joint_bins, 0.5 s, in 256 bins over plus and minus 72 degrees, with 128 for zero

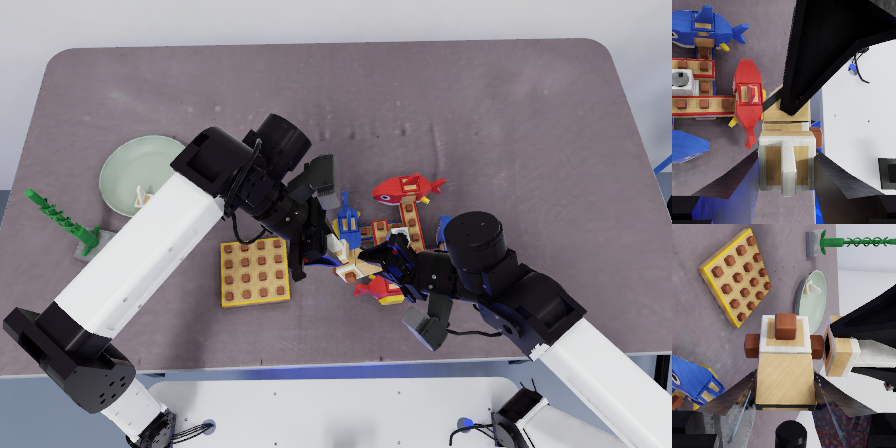R joints 36 61 53 -28 -24 -107, 224 -52 232, 34 77 -54, 23 49 84, 31. L joints -38 101 106 -80 36 41, 232 2 248, -21 -61 -77, -96 -2 28, 31. Camera 2 5 866, 41 -1 -91, 0 -100 1

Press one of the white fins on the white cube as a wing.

128 128 128 128 128 128 0 126 127 124 133 127 126 0
